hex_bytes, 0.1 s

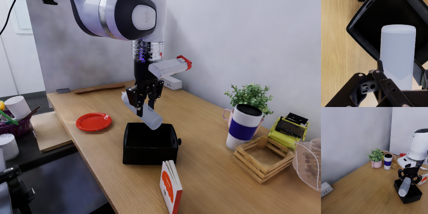R -23 265 485, 3 100 1, -65 3 -76, 48. Camera 399, 4 45 89, 100 -9 0

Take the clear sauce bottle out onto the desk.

7AC7958098058307BEE79
